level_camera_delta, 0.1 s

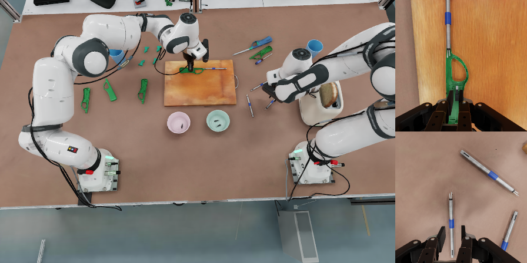R 396 1053 558, 0 100 -1, -74 0 67, 30. L -49 1051 744, 0 100 0, 1 0 -100, 14. Camera 1098, -1 94 33, 100 1 0

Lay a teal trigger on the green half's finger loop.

R500500500500500500501 L494473504500496500501
